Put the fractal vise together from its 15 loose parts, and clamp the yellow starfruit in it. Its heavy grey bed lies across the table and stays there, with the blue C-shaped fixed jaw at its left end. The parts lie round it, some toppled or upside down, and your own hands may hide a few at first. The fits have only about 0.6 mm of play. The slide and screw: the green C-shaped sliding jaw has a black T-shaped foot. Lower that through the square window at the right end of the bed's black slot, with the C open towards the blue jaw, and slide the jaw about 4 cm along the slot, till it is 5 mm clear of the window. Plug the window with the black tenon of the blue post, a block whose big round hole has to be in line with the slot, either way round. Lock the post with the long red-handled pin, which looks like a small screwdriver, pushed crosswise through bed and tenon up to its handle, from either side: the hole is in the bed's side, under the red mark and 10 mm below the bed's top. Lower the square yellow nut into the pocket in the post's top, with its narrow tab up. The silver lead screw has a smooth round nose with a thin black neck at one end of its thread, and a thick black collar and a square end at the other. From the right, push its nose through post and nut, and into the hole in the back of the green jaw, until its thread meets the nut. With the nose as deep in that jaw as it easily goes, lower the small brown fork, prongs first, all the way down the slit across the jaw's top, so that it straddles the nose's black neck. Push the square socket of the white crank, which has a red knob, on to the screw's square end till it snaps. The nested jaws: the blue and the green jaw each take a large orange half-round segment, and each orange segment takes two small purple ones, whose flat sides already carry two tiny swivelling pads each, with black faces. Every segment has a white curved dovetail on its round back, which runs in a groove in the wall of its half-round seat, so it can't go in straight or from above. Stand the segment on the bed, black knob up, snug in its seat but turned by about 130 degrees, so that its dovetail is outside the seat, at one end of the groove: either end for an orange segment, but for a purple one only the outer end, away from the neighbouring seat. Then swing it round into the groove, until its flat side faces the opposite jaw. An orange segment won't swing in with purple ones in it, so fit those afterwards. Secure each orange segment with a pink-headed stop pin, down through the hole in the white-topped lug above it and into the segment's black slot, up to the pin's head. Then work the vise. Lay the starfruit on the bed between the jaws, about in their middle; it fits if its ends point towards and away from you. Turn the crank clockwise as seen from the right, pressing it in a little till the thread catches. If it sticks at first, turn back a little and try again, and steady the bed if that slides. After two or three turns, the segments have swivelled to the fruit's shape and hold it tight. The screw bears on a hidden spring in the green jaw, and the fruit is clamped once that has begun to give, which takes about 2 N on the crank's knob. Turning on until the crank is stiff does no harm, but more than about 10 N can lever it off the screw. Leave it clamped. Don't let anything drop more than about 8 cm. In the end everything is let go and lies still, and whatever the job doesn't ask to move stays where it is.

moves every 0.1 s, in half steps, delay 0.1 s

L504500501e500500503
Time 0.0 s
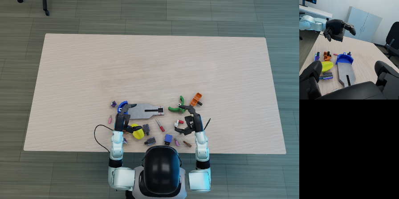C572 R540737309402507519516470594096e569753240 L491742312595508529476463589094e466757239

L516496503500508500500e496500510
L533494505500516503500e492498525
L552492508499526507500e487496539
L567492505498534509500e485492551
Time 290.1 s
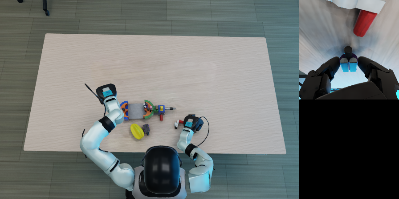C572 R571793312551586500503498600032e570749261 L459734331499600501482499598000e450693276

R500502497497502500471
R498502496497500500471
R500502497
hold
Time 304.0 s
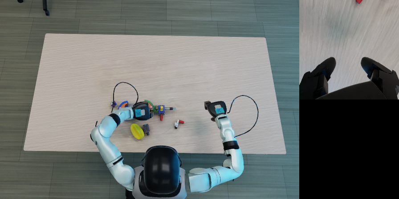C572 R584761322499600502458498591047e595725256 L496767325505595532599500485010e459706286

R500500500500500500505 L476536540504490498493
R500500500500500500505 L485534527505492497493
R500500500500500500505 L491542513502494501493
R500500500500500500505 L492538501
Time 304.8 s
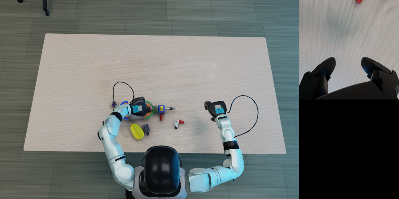C572 R584761322499600502458498591047e595725256 L494773333507591540599497489010e463715288

R500500500500500500505 L492524482488498505493
R500500500500500500505 L492522482488498505493
R500500500500500500505 L492522482488498505493
R500500500500500500505 L492522482488498505493
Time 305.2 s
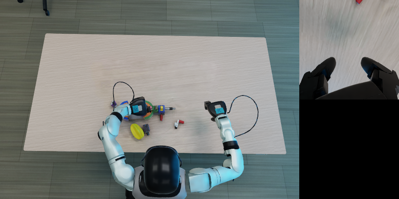C572 R584761322499600502458498591047e595725256 L494774333507591540599497489010e463715288

R500500500500500500505 L492522482488498505493
R500500500500500500505 L493518483489500504493
R500500500500500500505 L493514486492500503493
R500500500500500500505 L495506490493500502493
R500500500500500500505 L497498497497500500493
R500500500500500500505 L494490500
R500500500500500500505 L490484505500500500493
R500500500500500500505 L488482505
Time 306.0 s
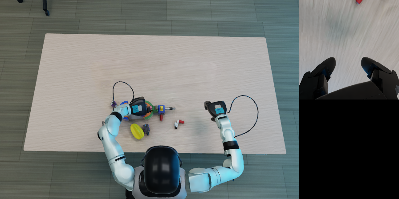C572 R584761322499600502458498591047e595725256 L493773332507592538599497488010e463714288

R500500500500500500505 L488484508
R500500500500500500505 L489484509
R500500500500500500505 L492486512
R500500500500500500505 L493486515
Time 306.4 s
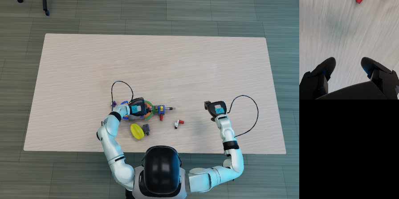C572 R584761322499600502458498591047e595725256 L492773331507593537599497488010e462713288

R500500500500500500505 L497488513
R500500500500500500505 L495488515
R500500500500500500505 L497488513
R500500500500500500505 L496490510
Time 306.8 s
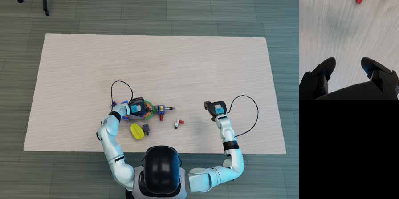C572 R584761322499600502458498591047e595725256 L492772332507592538599497488010e462713288

R500500500500500500505 L498494506
R500500500500500500505 L499496504
R500500500500500500505 L499496504
R500500500500500500505 L497498503
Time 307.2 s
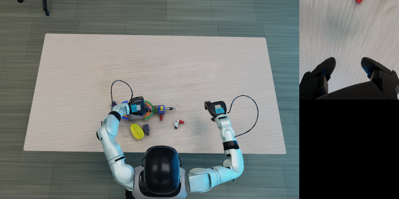C572 R584761322499600502458498591047e595725256 L492771333507592538599497488010e462713288

R500500500500500500505
R500500500500500500505
R500500500500500500505
R500500500500500500505
R500500500500500500505 L500500497504500501493
R500500500500500500505 L500500497510500501493
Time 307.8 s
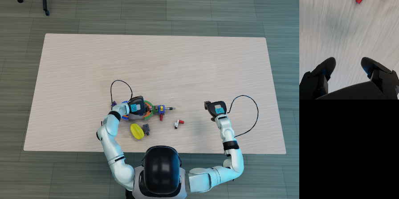C572 R584761322499600502458498591047e595725256 L491771333507592539599497489010e461712288

R500500500500500500505 L499500492523502501493
R500500500500500500505 L498502490534504503493
R500500500500500500505 L499502486541504504493
R500500500500500500505 L502504486541504504493
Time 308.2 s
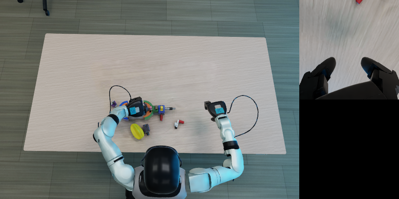C572 R584761322499600502458498591047e595725256 L490771332506584554599500490010e458713286

R500500500500500500505 L502500486543504503493
R500500500500500500505 L502500486544504504493
R500500500500500500505 L502500486543504503493
R500500500500500500505 L503498487543504503493
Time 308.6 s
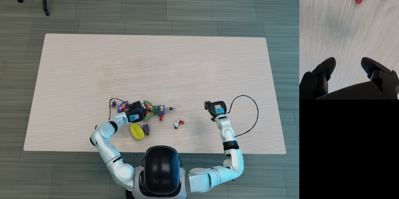C572 R584761322499600502458498591047e595725256 L489771331505570571599504490010e455715284

R500500500500500500505 L505502491531502501493
R500500500500500500505 L509508492521504500493e498532490
R500500500500500500505 L514514493510504501493e501528493
R500500500500500500505 L513514498506504500493
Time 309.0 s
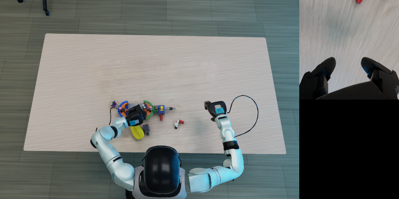C572 R584761322499600502458498591047e595725256 L489773329504558582599506490010e455720282

R500500500500500500505 L517512502
R500500500500500500505 L515518497
R500500500500500500505 L511514496
R500500500500500500505 L507510498
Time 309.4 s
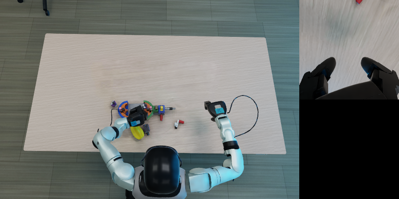C572 R584761322499600502458498591047e595725256 L491775329505556583599507489010e456724282

R500500500500500500505 L507504498
R500500500500500500505 L505504497
R500500500500500500505 L504502495
R500500500500500500505 L504502495
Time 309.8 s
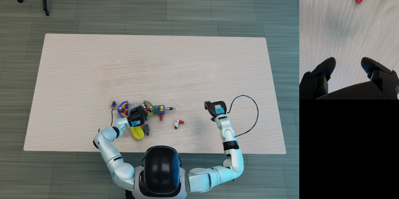C572 R584761322499600502458498591047e595725256 L491776330505556583599507489010e456725282

R500500500500500500505 L507502495
R500500500500500500505 L505502494
R500500500500500500505 L504502495
R500500500500500500505 L503502497
R500500500500500500505
R500500500500500500505
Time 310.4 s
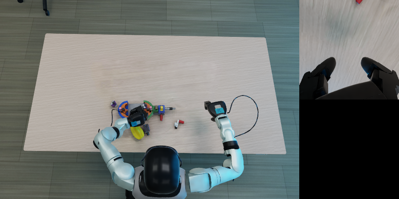C572 R584761322499600502458498591048e595725256 L492776329505556583599506489010e456725282

R500500500500500500505
R500500500500500500505 L505502497
R500500500500500500505 L508502497
R500500500500500500505 L511504496
R500500500500500500505 L512506495
R500500500500500500505 L512506495
R500500500500500500505 L512506495
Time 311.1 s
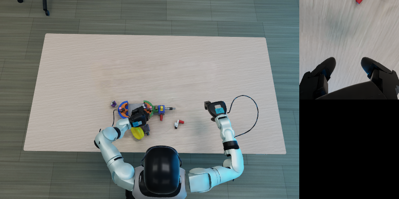C572 R584761322499600502458498591048e595725256 L494777329506556583599506489010e457726282

R500500500500500500505 L511506494
R500500500500500500505 L511506494
R500500500500500500505 L511506494500498503493
R500500500500500500505 L510506495
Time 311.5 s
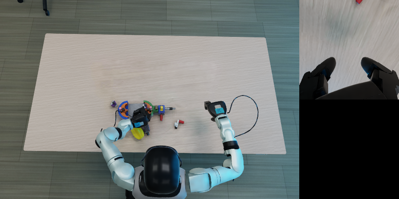C572 R584761322499600502458498591048e595725256 L496777328505555583599506490010e458727283

R500500500500500500505 L510504495500496500493
R500500500500500500505 L510502495
R500500500500500500505 L511502496500496500493
R500500500500500500505 L511502496
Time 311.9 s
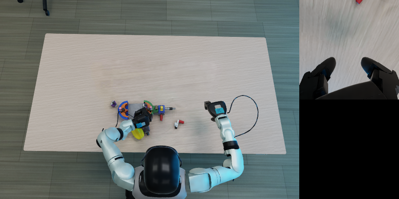C572 R584761322499600502458498591048e595725256 L497778328502555583600506493010e459727283

R500500500500500500505 L512502495499498502493
R500500500500500500505 L512502495
R500500500500500500505 L514502496
R500500500500500500505 L515502497
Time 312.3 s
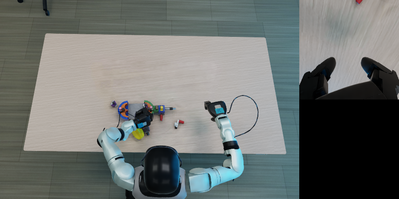C572 R584761322499600502458498591048e595725256 L498777328499555583600506497010e460727283

R500500500500500500505 L514502496
R500500500500500500505 L512504495
R500500500500500500505 L512504495
R500500500500500500505 L512502495
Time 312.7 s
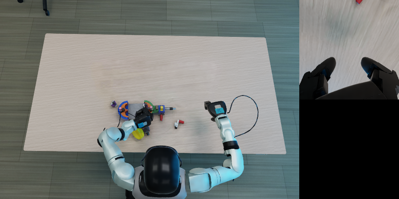C572 R584761322499600502458498591048e595725256 L498777329499555584600506497010e460727284

R500500500500500500505 L511504494
R500500500500500500505 L508504494
R500500500500500500505 L508502494
R500500500500500500505 L507502495
R500500500500500500505 L504502498500502500494
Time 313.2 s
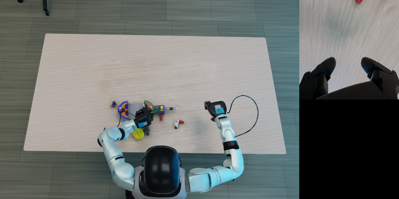C572 R584761322499600502458498591048e595725256 L498777329499555584600507496009e460727284

R500500500500500500505 L500500500
R500500500500500500505
R500500500500500500505
R500500500500500500505 L501500498500500500521
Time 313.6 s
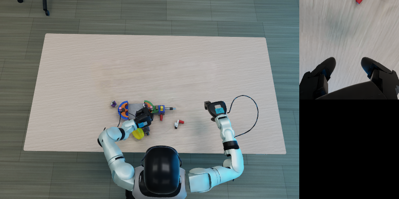C572 R584761322499600502458498591048e595725256 L499777329500555584600507496009e461727284

R500500500500500500505 L503500500498500499521
R500500500500500500505 L501500498498500499515
R500500500500500500505 L495498503500496500512
R500500500500500500505 L492492503502494501509
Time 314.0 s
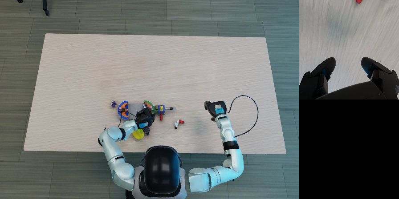C572 R584761322499600502458498591048e595725256 L500778328502556583600506493018e461727284

R500500500500500500505 L493486502502494501507
R500500500500500500505 L498472493503498500506
R500500500500500500505 L496464486502498501506
R500500500500500500505 L494460482495488496505
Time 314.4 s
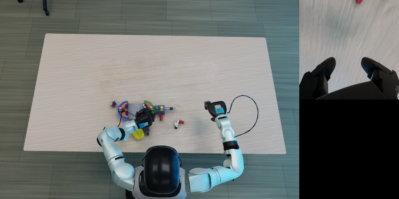C572 R584761322499600502458498591048e595725256 L500775327500556583600506496021e460725284

R500500500500500500505 L494460482488478492505
R500500500500500500505 L492472488473456482505
R500500500500500500505 L490482494464440474505
R500500500500500500505 L485490503455422466477
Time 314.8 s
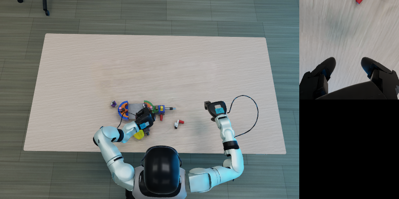C572 R584762322499600502458498591048e595725256 L499769325489566574599499516021e457720284

R500500500500500500505 L480492504452414464477
R500500500500500500505 L480496504450412463485
R500500500500500500505 L483496504450412463500
R500500500500500500505 L482494506450412463500
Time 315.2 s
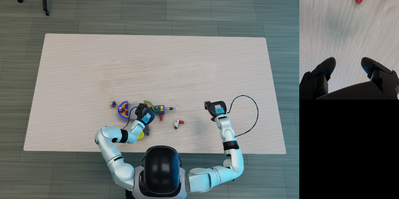C572 R584762322499600502458498591048e595725256 L496768325475585546581492558000e458721285

R500500500500500500505 L480496504449412461500
R500500500500500500505 L480498504452412461500
R500500500500500500505 L479498506452410461500
R500500500500500500505 L480504504450410463500
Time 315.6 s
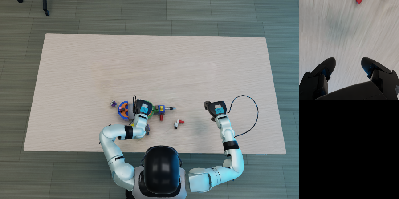C572 R584762322499600502458498591048e595725256 L494768325484599501534504594000e463723286

R500500500500500500505 L480508504450410463500
R500500500500500500505 L479522503452414464500
R500500500500500500505 L479532503456420465500
R500500500500500500505 L485532503468442475500
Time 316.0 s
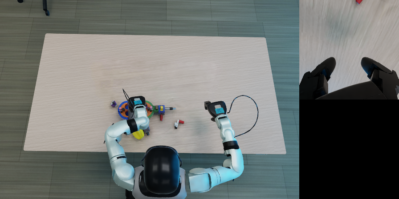C572 R584762322499600502458498591048e595725256 L492771326508596474494527596000e468725288

R500500500500500500505 L486524504480460483500
R500500500500500500505 L493512502491480492500
R500500500500500500505 L496504502495490496500
R500500500500500500505
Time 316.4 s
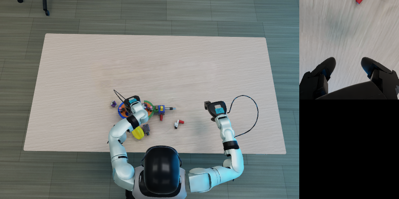C572 R584762322499600502458498591048e595725256 L490775326523591466476539589000e471728288

R500500500500500500505
R500500500500500500505
R500500500500500500505
R500500500500500500505 L500496500507500501500
R500500500500500500505 L500494500513500503500
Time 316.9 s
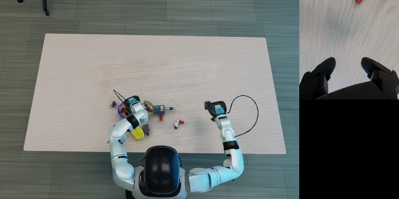C572 R584762322499600502458498591048e595725256 L490775326524591466475539588000e471729287

R500500500500500500505 L497506500523502507500
R500500500500500500505 L492520503533500510500
R500500500500500500505 L492536503530500508500
R500500500500500500505 L496542507524500505500
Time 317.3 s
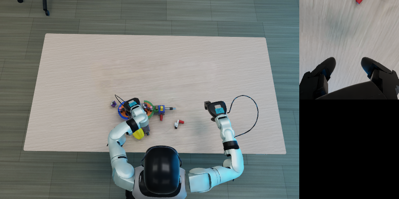C572 R584762322499600502458498591048e595725256 L489780324520596479474526593000e470734284

R500500500500500500505 L499542510516502503500
R500500500500500500505 L496540510510500504500
R500500500500500500505 L496528507506500502500
R500500500500500500505 L495520506
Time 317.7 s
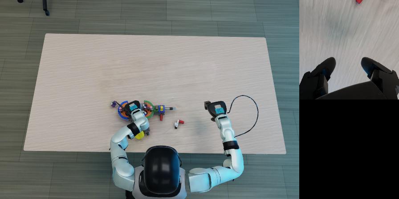C572 R584762322499600502458498591048e595725256 L489786325520597484474521594000e471739281

R500500500500500500505 L496510502
R500500500500500500505 L497504500
R500500500500500500505
R500500500500500500505
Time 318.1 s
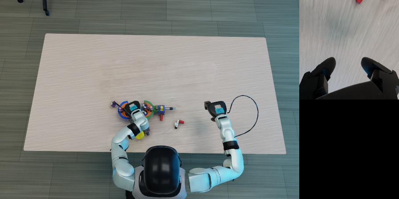C572 R584762322499600502458498591048e595725256 L489788326520597485473521594000e472740281

R500500500500500500505
R500500500500500500505 L502500501
R500500500500500500505 L506500500
R500500500500500500505 L508500499
R500500500500500500505 L511502499
R500500500500500500505 L511502499
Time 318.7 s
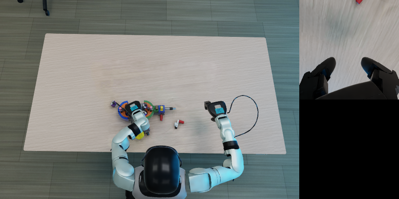C572 R584762322499600502458498591048e595725256 L490788325519597485473520594000e473740281

R500500500500500500505 L513500500
R500500500500500500505 L511498499
R500500500500500500505 L511498496
R500500500500500500505 L512500492
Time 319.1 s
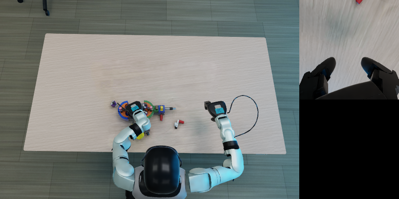C572 R584762322499600502458498591048e595725256 L491788325519597485472520594000e474741281

L513500488
L512500486
L512502484
L507502485
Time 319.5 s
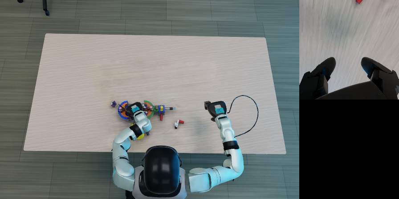C572 R584762322499600502458498591048e595725256 L492788324518597486472519594000e474741280

L505502485
L498502493
L491502498
L490502499
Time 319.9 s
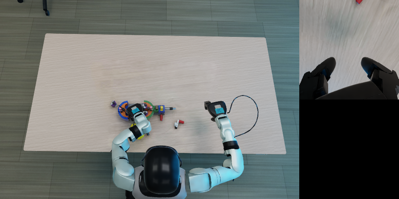C572 R584762322499600502458498591048e595725256 L491788322519597486473519594000e473742279

L493502505
L498500509
L499500510
L500500513
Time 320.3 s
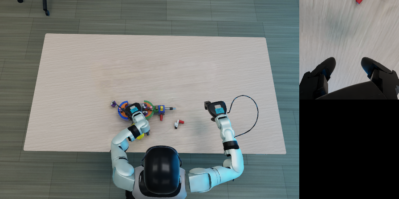C572 R584762322499600502458498591048e595725256 L490788324519597486473519594000e472741280

L501502514
L502500513
L505500510
L508500507
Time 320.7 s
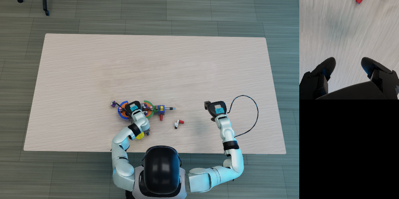C572 R584762322499600502458498591048e595725256 L489788326518597486473519595000e473740281

L513502500
L514502496
L514500493
L514500493
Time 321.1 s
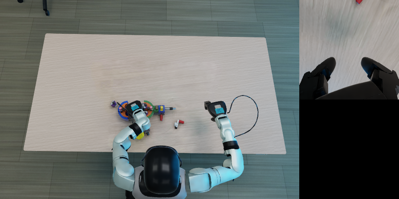C572 R584762322499600502458498591048e595725256 L491788326519597486473519594000e474740281

L515500489
L515500486
L513502485
L512502484
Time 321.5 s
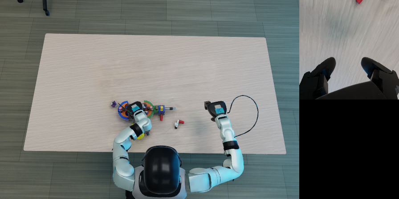C572 R584762322499600502458498591048e595725256 L492788325518597486472519594000e474741281

L510502485
L510502485
L512502484
L512502484
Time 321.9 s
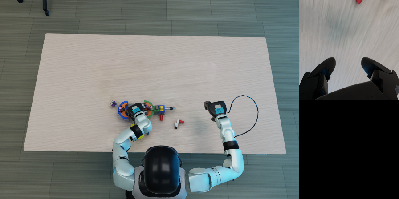C572 R584762322499600502458498591048e595725256 L493788322519597486472519594000e474742280

L512500484
L512500486
L510500485
L510502485
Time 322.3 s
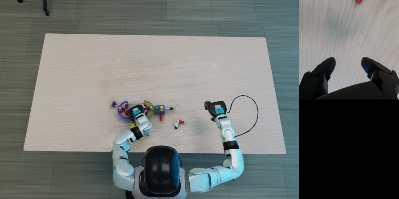C572 R584762322499600502458498591048e595725256 L494788320519597485472520594000e474743279

L513502485
L513502485
L513502488
L513502488
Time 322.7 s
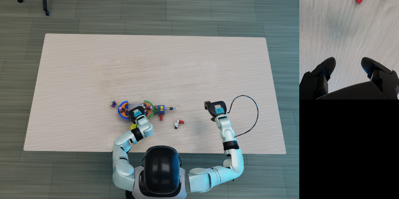C572 R584762322499600502458498591048e595725256 L495788318519597485472519594000e474744278

L509502492
L508502494
L507502495
L507502495
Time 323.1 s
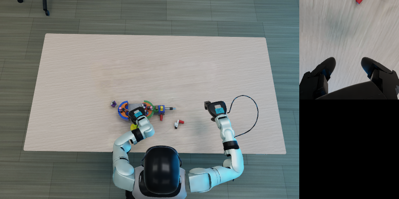C572 R584762322499600502458498591048e595725256 L495788317519597486472519594000e474744278

L507502495
L507502495
L505502497
L505502497
L504502498
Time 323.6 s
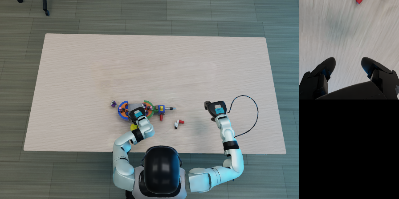C572 R584762322499600502458498591048e595725256 L496788317518597486473519594000e474744278

hold
hold
L498500499
L494500498
L490492496
